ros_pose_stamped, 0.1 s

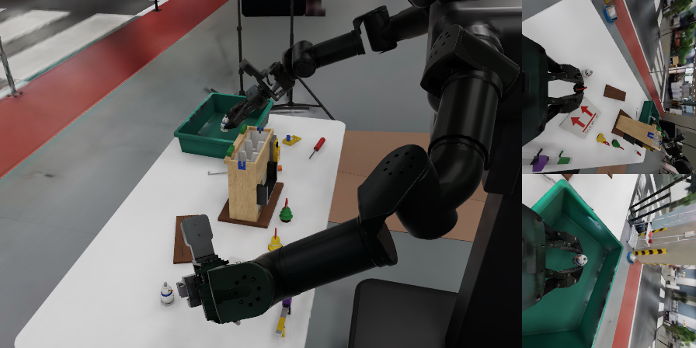R 654 -340 67, 69 32 -65, 42 -91 0, 31. L 473 417 91, 44 -62 -65, -80 -59 2, 20. Camera 152 1109 837, 21 -82 -54, -97 -25 0
right_pose: {position: {x: 0.6542, y: -0.3398, z: 0.0670}, orientation: {x: -0.887, y: -0.194, z: -0.410, w: 0.091}}
right_gripper: {position: 0.0312}
left_pose: {position: {x: 0.4734, y: 0.4169, z: 0.0911}, orientation: {x: 0.812, y: -0.405, z: 0.370, w: 0.198}}
left_gripper: {position: 0.0204}

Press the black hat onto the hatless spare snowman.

right_pose: {position: {x: 0.6638, y: -0.3404, z: 0.0624}, orientation: {x: -0.884, y: -0.197, z: -0.413, w: 0.094}}
right_gripper: {position: 0.0207}
left_pose: {position: {x: 0.4933, y: 0.4571, z: 0.0965}, orientation: {x: 0.824, y: -0.382, z: 0.382, w: 0.173}}
left_gripper: {position: 0.0101}
